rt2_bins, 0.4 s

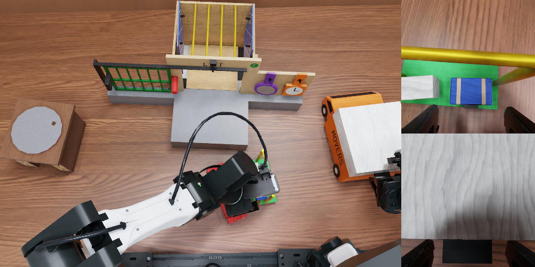R 187 -412 87, 54 4 -84, 12 -99 3, 60. L 170 -95 69, 12 -60 -79, -98 -20 0, 51. Camera 32 31 893, 33 0 -94, -2 -100 0

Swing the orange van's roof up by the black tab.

0 128 128 128 128 127 127 91 127 156 157 120 125 150 120
